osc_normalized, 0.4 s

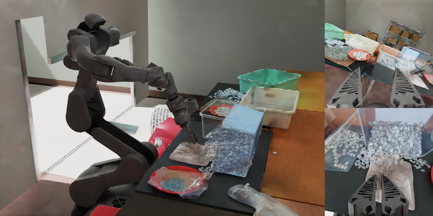R 595 -124 53, 45 6 -89, 14 -99 0, 18. L 359 247 179, 94 -3 -35, 10 -94 33, 119. Camera 1012 -1729 827, -32 88 -34, 94 34 0

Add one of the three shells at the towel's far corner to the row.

[-0.162, -0.151, -0.004, -0.009, 0.033, 0.003, 0.77, 0.000, 0.000, 0.000, 0.000, 0.000, 0.000, -0.98]
